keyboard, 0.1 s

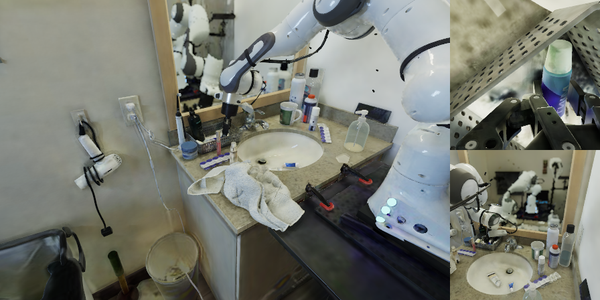R -12 492 913, -20 96 -19, -5 -21 -98, 33. Camera 512, -1 52 85, 100 1 0

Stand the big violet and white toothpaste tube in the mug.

> x33
